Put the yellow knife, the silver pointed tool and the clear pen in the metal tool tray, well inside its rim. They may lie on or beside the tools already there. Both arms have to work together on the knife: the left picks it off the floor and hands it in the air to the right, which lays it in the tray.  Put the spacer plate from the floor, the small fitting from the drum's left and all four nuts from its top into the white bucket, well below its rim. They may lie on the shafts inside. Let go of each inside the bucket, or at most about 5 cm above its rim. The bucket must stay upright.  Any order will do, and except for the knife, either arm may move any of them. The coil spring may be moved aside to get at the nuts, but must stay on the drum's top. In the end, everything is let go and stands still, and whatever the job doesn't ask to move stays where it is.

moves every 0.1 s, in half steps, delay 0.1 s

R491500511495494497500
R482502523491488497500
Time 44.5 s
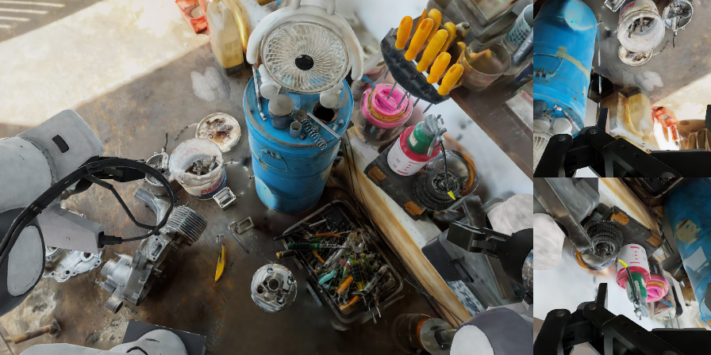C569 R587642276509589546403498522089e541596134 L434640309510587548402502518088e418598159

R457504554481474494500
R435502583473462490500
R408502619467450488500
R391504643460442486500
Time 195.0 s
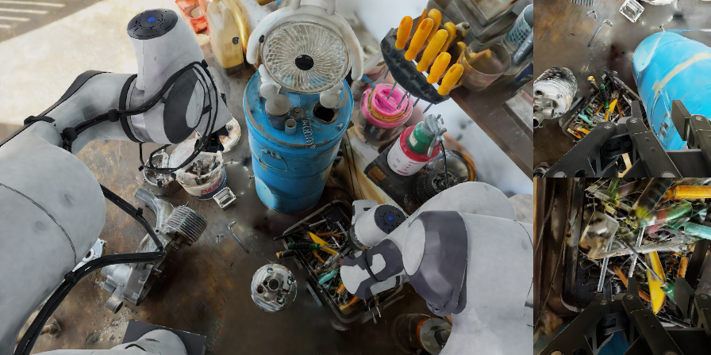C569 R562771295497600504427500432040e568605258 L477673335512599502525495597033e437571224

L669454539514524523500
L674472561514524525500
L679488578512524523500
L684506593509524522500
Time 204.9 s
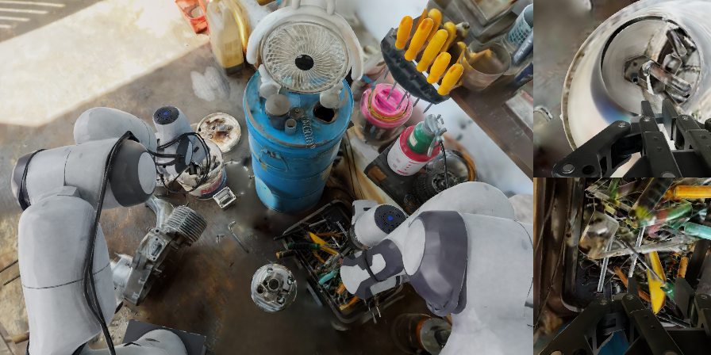C569 R562771295497600504427500432039e568605258 L436784368505600499486501599014e426630297

L496498520
L497488518501500504519
L497484516501500504519
L496484512501500504519
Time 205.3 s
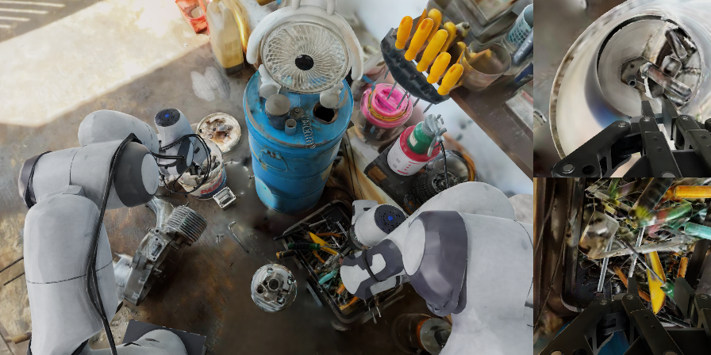C569 R562771295497600504427500432039e568605258 L436787369505600500486501599019e426633298

L496486508501500502510
L499488503
L499490498
L501492496
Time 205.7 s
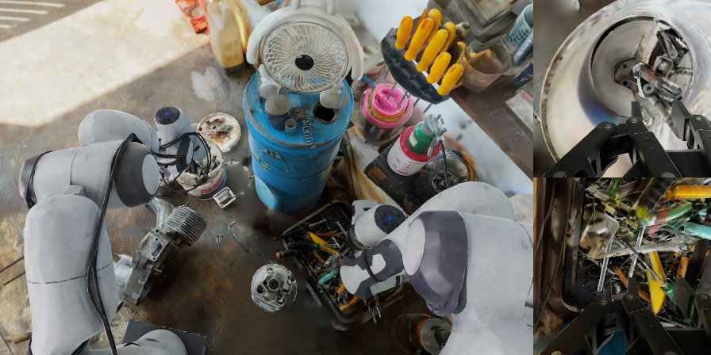C569 R562771295497600504427500432039e568605258 L436786371504600501486499599033e427633298

L500492494
L500494494
L499494492
L497496492
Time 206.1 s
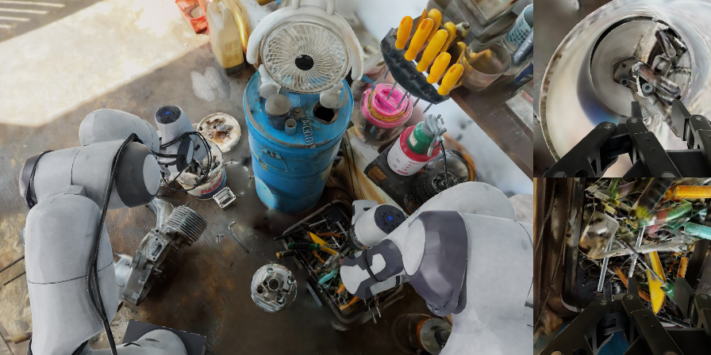C569 R562771295497600504427500432039e568605258 L436785371504600501486499599033e427632297

L500498494
L500500494
L501500496
hold
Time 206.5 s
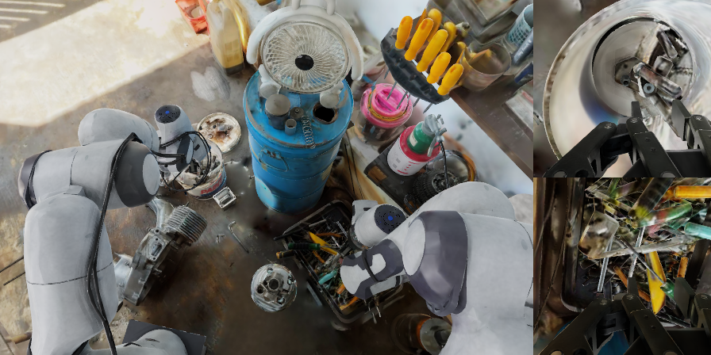C569 R562771295497600504427500432039e568605258 L436785371503600500486500599033e427632297

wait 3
L500484500
L500468500
L504432501
L508404499
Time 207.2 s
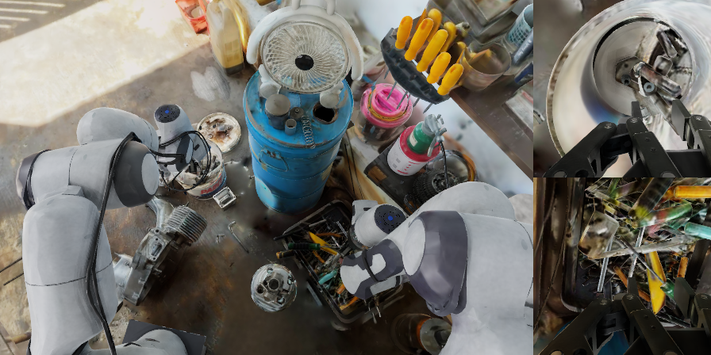C569 R562771295497600504427500432039e568605258 L436783371503600501486500599033e427630297

L516388499
L526384496
L529398493
L531416492
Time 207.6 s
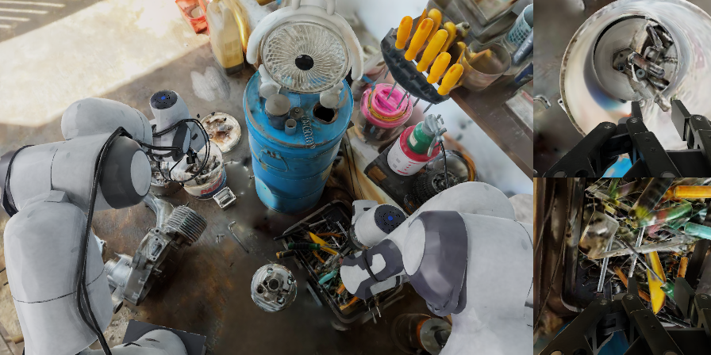C569 R562771295497600504427500432039e568605258 L438768372503600501486499599033e428619293

L525444494
L522464495
L516484497
L513496500
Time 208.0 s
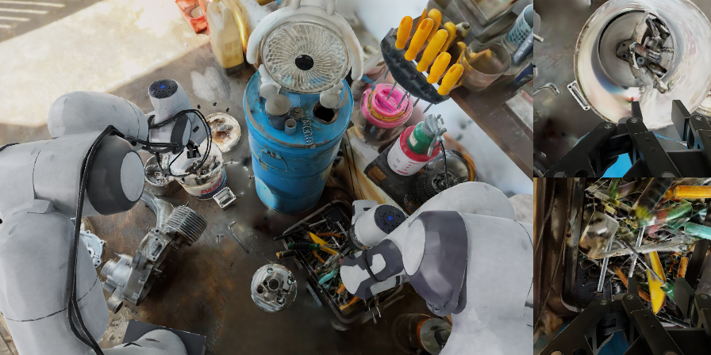C569 R562771295497600504427500432039e568605258 L440758371503600501487500599033e429611289

L509502501
L508502504
L508502506
L508502506
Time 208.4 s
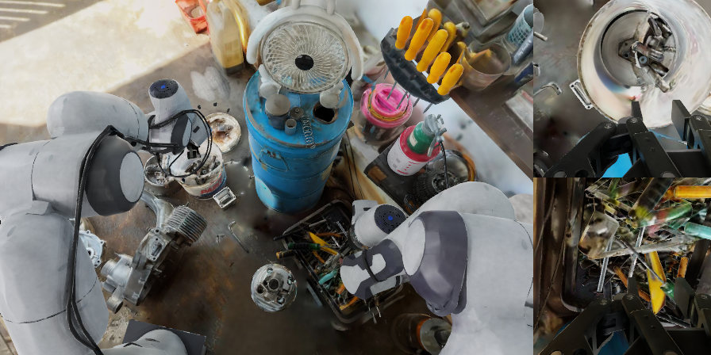C569 R562771295497600504427500432039e568605258 L441757371503600500487500599033e429610289

L508502506
L506502506
L504502507
L503502508
L500502506
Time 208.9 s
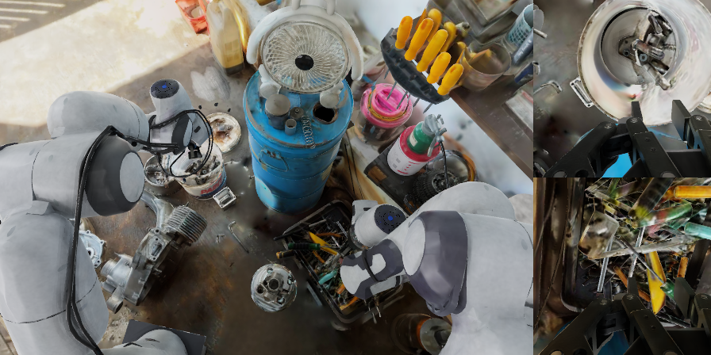C569 R562771295497600504427500432039e568605258 L442757371503600500487500599033e429610289

L500502506
L501502504
L501504504
L501504502
L501504502
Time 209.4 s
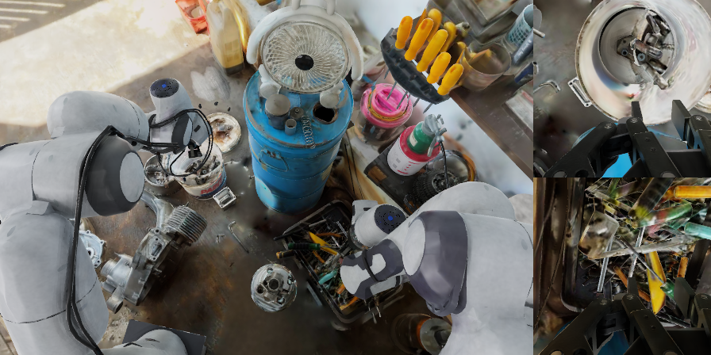C569 R562771295497600504427500432039e568605258 L442757371503600501486500599033e429610289

L501506502
L501506502
L501504502
hold
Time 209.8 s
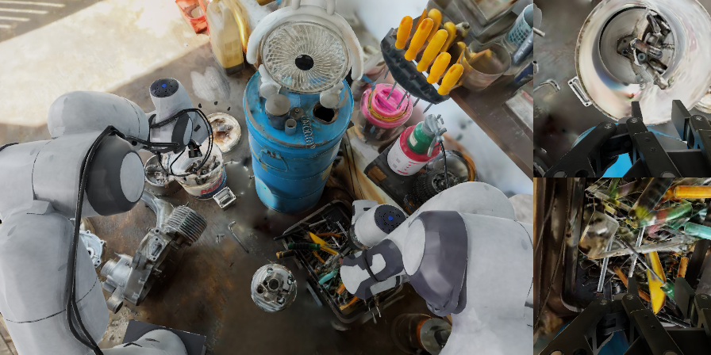C569 R562771295497600504427500432039e568605258 L442757371504600500486500599033e429611289

hold
hold
hold
hold
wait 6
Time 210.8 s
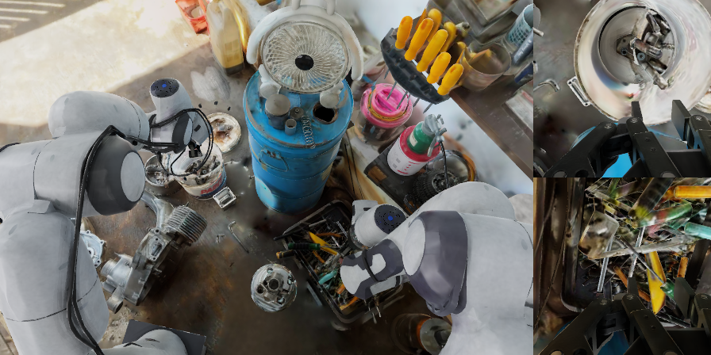C569 R562771295497600504427500432039e568605258 L442758372504600500486500599033e429611289

hold
hold
hold
hold
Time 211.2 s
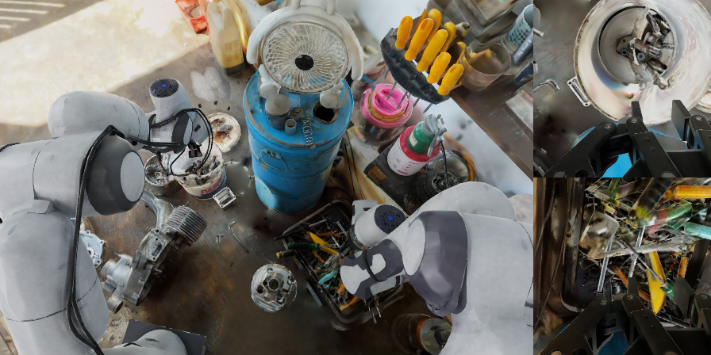C569 R562771295497600504427500432039e568605258 L442758372504600500486500599033e429611289

done
